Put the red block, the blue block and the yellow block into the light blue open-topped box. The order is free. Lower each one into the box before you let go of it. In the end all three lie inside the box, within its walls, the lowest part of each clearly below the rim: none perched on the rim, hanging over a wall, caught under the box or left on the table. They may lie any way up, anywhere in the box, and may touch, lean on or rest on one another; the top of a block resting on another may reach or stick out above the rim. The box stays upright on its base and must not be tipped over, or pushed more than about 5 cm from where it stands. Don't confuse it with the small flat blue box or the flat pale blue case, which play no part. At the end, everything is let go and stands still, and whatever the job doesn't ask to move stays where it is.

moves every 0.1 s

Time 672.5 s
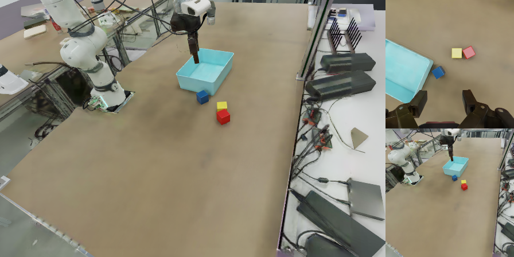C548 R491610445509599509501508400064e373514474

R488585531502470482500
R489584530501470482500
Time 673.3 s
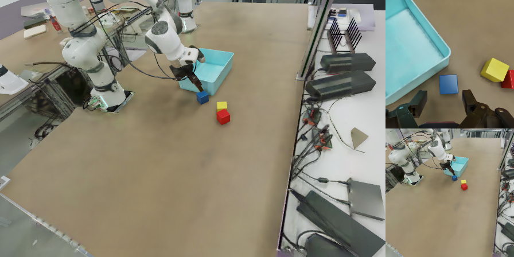C548 R488658462530593519547503412064e385517473

R506527505498496497500
R508511502499497497500
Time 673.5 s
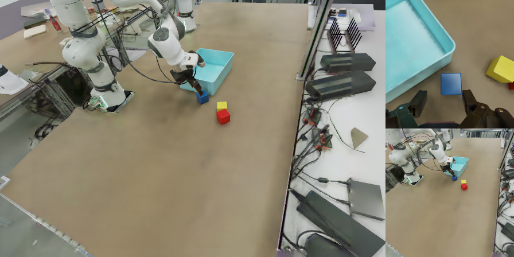C548 R487665463530594519550502413064e390519473

R510499500500498497500
R509495499500499497500
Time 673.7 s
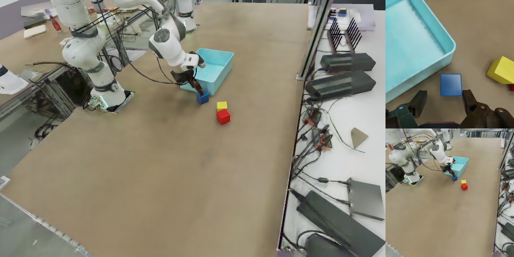C548 R488666463530593519550501414064e391520473

R508495499
R506496499
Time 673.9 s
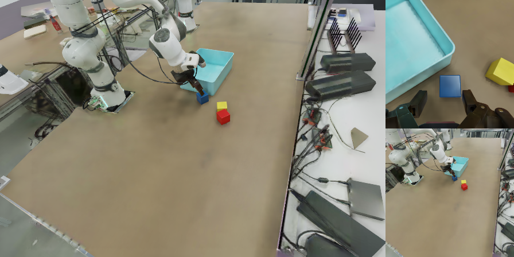C548 R488665463531593519550501414064e391520473

R505497499
R503498499
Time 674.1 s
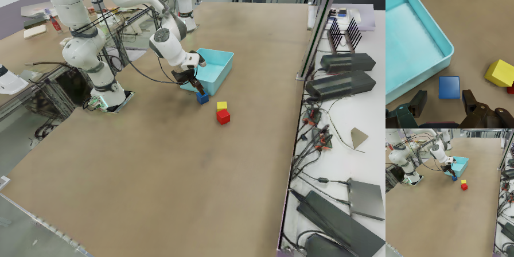C548 R489664463532593519551500414064e391520473

hold
hold
